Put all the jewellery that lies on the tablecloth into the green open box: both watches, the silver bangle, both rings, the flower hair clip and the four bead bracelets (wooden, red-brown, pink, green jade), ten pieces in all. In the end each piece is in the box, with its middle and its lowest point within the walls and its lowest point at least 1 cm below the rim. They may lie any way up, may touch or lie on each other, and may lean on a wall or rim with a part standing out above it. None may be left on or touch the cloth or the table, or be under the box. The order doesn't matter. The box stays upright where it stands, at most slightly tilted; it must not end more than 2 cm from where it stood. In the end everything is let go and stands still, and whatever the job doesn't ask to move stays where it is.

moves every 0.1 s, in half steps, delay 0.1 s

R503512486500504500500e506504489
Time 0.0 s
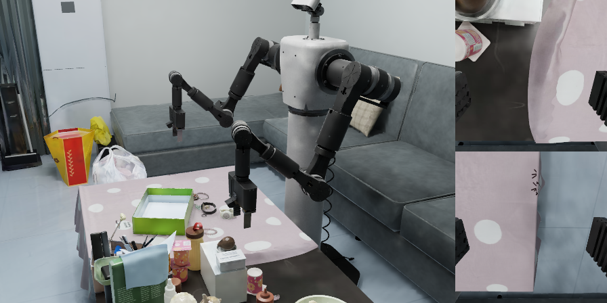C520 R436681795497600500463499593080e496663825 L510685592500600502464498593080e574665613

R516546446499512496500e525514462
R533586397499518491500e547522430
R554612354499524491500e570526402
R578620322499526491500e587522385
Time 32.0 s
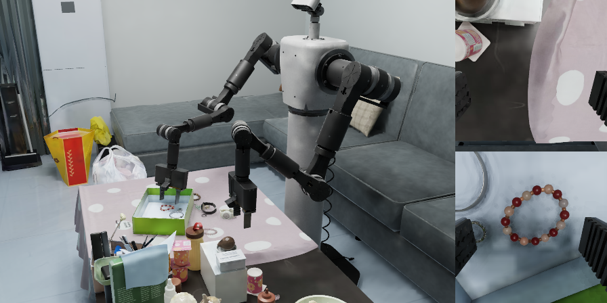C520 R436718700490599487410496543070e492643780 L510685592500600502464498593080e574665613

R535432549506466500500
R536436552506466500500
R532440546506466500500
R529446543506466500500
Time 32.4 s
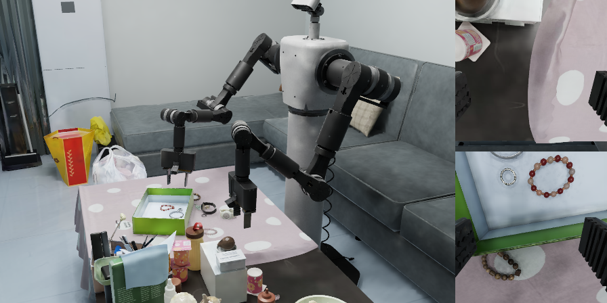C520 R445703709494599490402496518070e490647790 L510685592500600502464498593080e574665613

R514472524502480501500e481496527
R498494506e490496511
R497500503
hold
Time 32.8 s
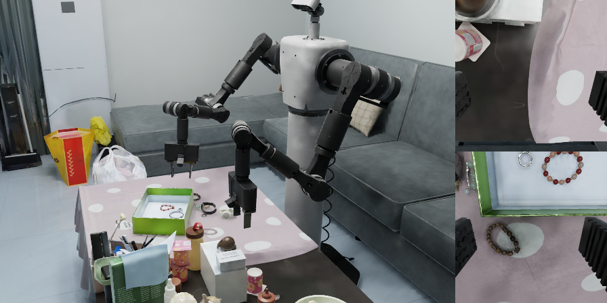C520 R448697713495599491400496505070e487648795 L510685592500600502464498593080e574665613

hold
R504512506503494499500e503504503
R517542523506478500500e511518517
R534574542509462499500e520534537
R547594558510452497500e527542548
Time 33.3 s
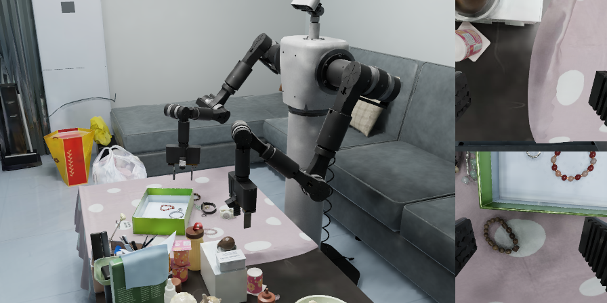C520 R450703716496600493400496493070e489650797 L510685592500600502464498593080e574665613

R551596564510450495500e530544552
R550584557510458495500e528536545
R536554536505474498500e519524528
R515522516503490499500e510510514
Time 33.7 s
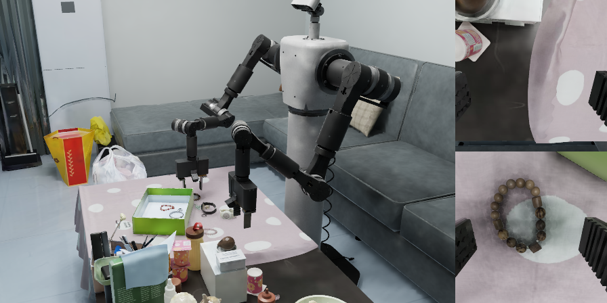C520 R459721728500600499408500460070e494657806 L510685592500600502464498593080e574665613

R502504505
hold
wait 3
R502512501
R506524502500496500500
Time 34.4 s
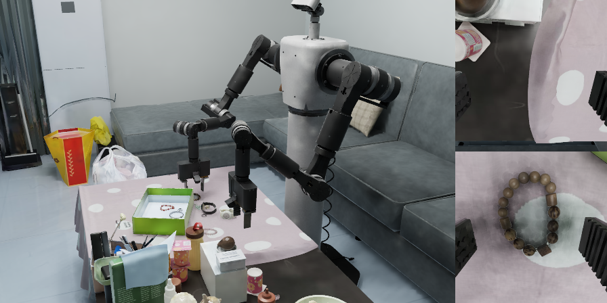C520 R460723729500600500409500458070e495658807 L510685592500600502464498593080e574665613

R506518502
R501518503
R500526500
R502522501
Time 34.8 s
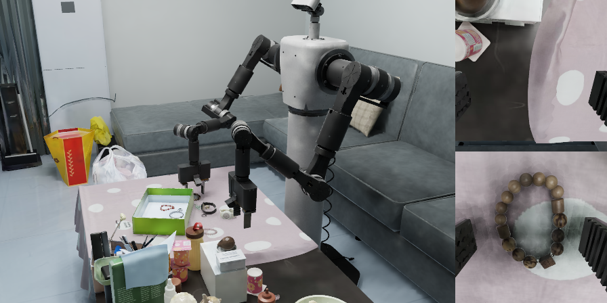C520 R461727729500600499410500456070e496659808 L510685592500600502464498593080e574665613

R504512501
R502506501
R500504500498500499463
R500502500500500500463
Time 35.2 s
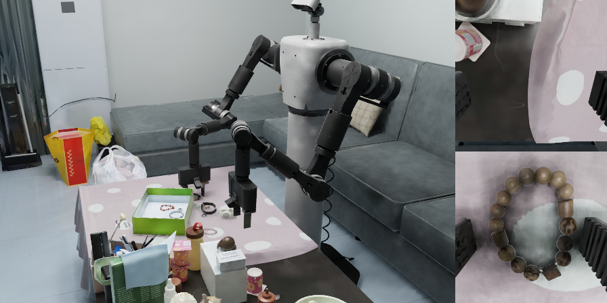C520 R461729729500600499410500456062e496659808 L510685592500600502464498593080e574665613

R500500500500500500479
R502500501502500501485
R502496501500500500485
R500498500500500500485
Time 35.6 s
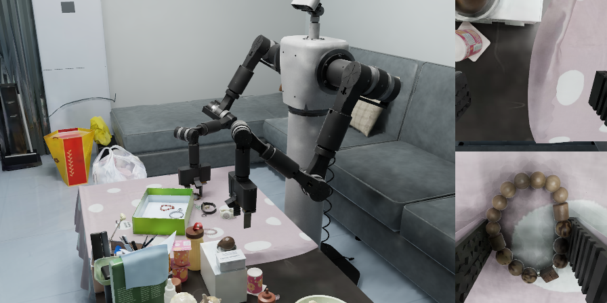C520 R461729729500600499410500456048e496659808 L510685592500600502464498593080e574665613

R500472500
R500444500
R487418484492504505490
R476404472486506510490
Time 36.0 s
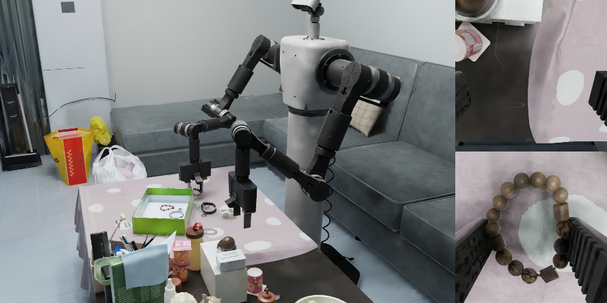C520 R461721729500600499410499456048e495658808 L510685592500600502464498593080e574665613

R462410454485504512490
R451420437485504512490
R453428436485506512490
R456436441485506512490
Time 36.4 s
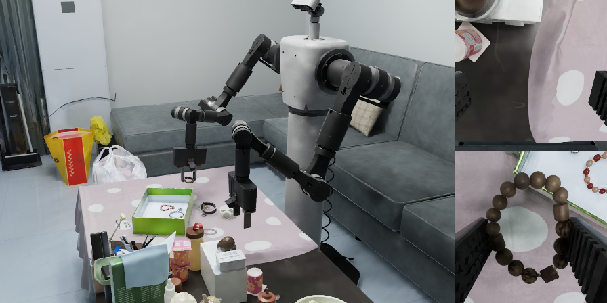C520 R453703719492599488409488460048e491654805 L510685592500600502464498593080e574665613

R476464468492502505490
R495488490
hold
hold
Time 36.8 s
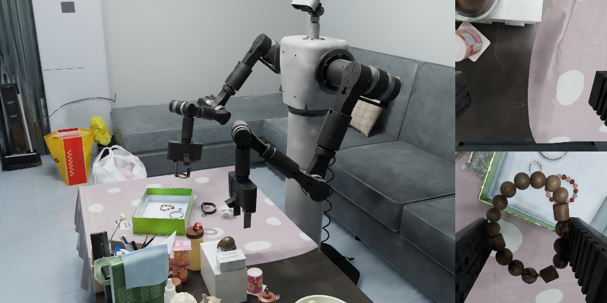C520 R449697713488598483409482462048e489651801 L510685592500600502464498593080e574665613

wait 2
R494504493e501498496
R474510478495504502490e502496484
R452520457490508505490e504492472
R437530441488508504490e505486457
R430538434487508506490e507480447
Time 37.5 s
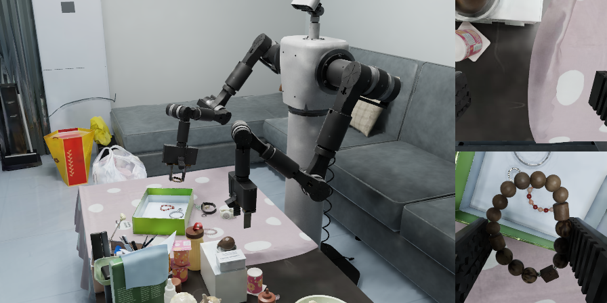C520 R441700706485596479408478467048e489650797 L510685592500600502464498593080e574665613

R432544430487508506490e509478441
R440552431489506507490e510474438
R456558435489504507490e511472440
R475558440491502507490e514474443
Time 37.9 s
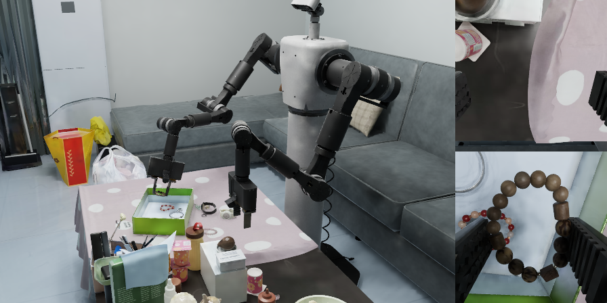C520 R427709694478593472408470474048e491646786 L510685592500600502464498593080e574665613

R490554445493500506490e513474447
R504548455494498504490e512476455
R511534466e510482467
R509520480499498502490e506486479
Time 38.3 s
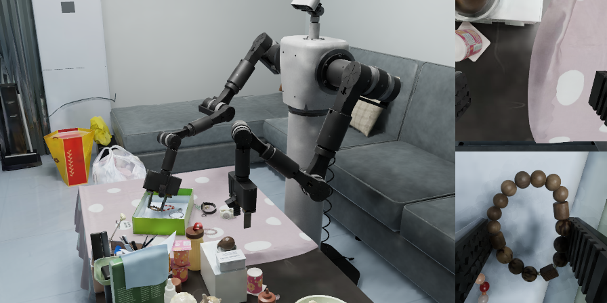C520 R423721682472590466410463476048e493641776 L510685592500600502464498593080e574665613

R506504489e503496492
hold
hold
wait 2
R498500499500500500514
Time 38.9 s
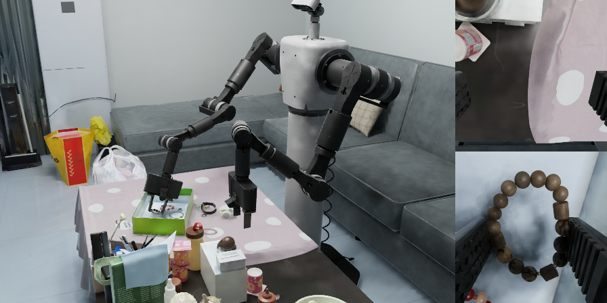C520 R424723680472590465410463476048e494640773 L510685592500600502464498593080e574665613

R500500500500500500513
R500500500500500500505
hold
hold
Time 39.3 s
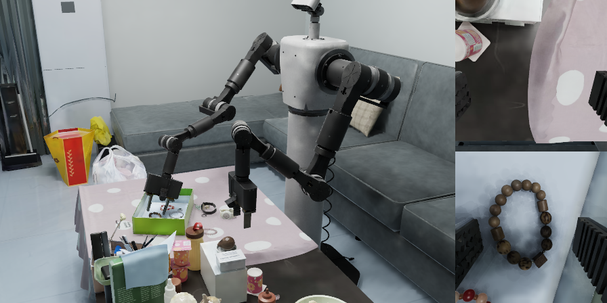C520 R424723680472590465410463476061e494640773 L510685592500600502464498593080e574665613

hold
R502480501
R506462502499502497500
R531452507504502495469
R557448514511500493469
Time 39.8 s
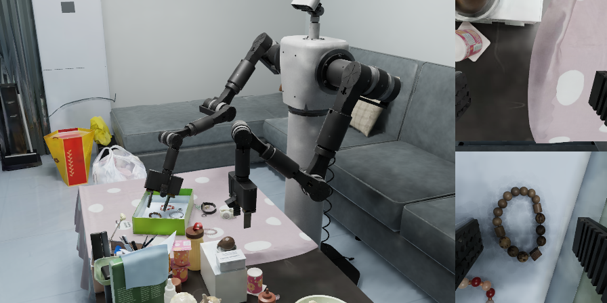C520 R426718680473590466410464476053e495641775 L510685592500600502464498593080e574665613

R568446512512498491485
R572448514510500491500e498510516
R572448514510500491500e494506515
R570452517514498492500
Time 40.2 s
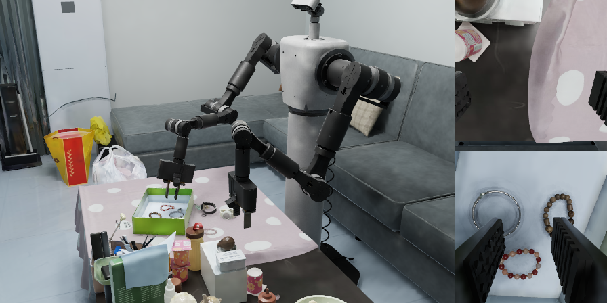C520 R441707684481595475407474473031e497645777 L510685592500600502464498593080e574665613

R564454513511498493500
R559460509510498491500
R531478503506500496500
R506494496e491494501
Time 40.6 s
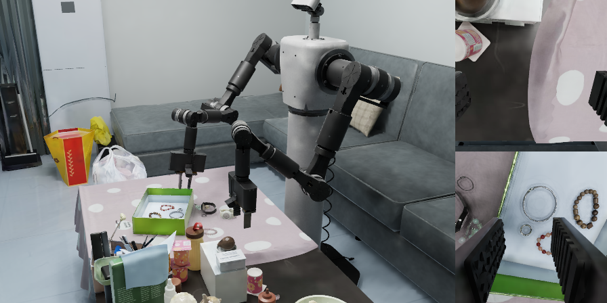C520 R454699688487598483406482471031e497645777 L510685592500600502464498593080e574665613

Re490494505
hold
hold
hold
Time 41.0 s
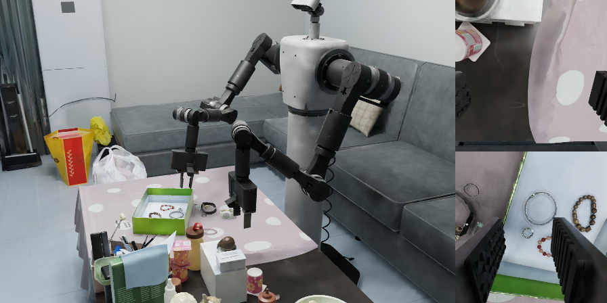C520 R455697686487598483406482470031e496644777 L510685592500600502464498593080e574665613

hold
R564548513510500491500e532522495
R684622540528500476500e597560486
R714628544531498473500e614564486
R619562518514496484500e563530491
R532514501
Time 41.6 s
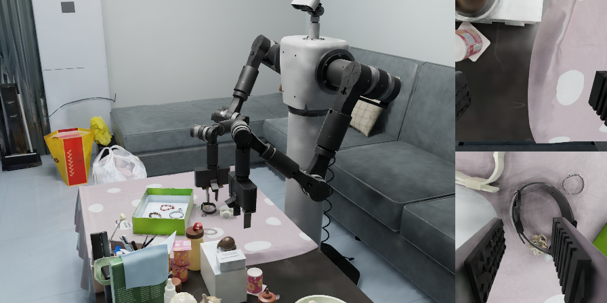C520 R484717694500600500405500469031e511653775 L510685592500600502464498593080e574665613

hold
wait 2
R497506501500498500500
R494512504500494500500
R494520504
